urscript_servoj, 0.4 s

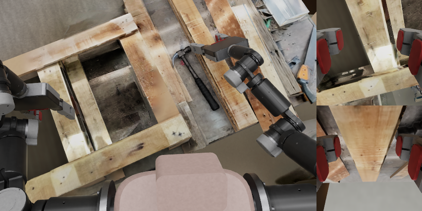R joints -52 102 -128 61 0 -61 22, 699 -191 56, 60 22 -77, -32 95 2, 106. L joints -147 -73 116 -116 -72 147 -71, 341 419 204, 0 -1 -100, -1 -100 1, 105. Camera 34 49 1213, 31 -1 -95, -5 -100 -1
servoj([-0.9056, 1.7831, -2.2334, 1.0660, 0.0033, -1.0636, 0.3875]) # right
rq_move(0) # right
servoj([-2.5710, -1.2690, 2.0216, -2.0185, -1.2583, 2.5594, -1.2443]) # left
rq_move(3) # left

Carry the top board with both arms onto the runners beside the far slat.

servoj([-0.9083, 1.7839, -2.2337, 1.0606, 0.0027, -1.0604, 0.3971]) # right
rq_move(177) # right
rq_move(0) # left
